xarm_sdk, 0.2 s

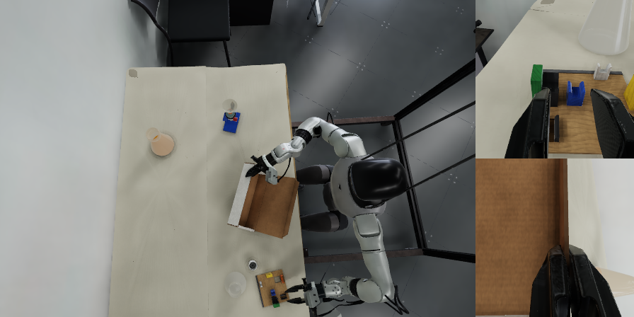R 357 -100 127, 82 39 -42, 52 -20 83, 2. L 251 363 68, 96 9 -27, 10 -99 3, 27. Camera 417 89 1143, -2 -25 -97, -100 10 0
right.set_servo_cartesian([357.0, -99.9, 126.7, 117.0, -21.5, 104.6])
right.set_gripper_position(24)
left.set_servo_cartesian([251.1, 363.3, 68.3, 174.1, -74.4, 11.7])
left.set_gripper_position(278)

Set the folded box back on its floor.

right.set_servo_cartesian([369.4, -104.5, 123.7, 122.9, -26.6, 94.8])
right.set_gripper_position(0)
left.set_servo_cartesian([247.8, 386.9, 66.1, 178.3, -73.9, 9.4])
left.set_gripper_position(286)
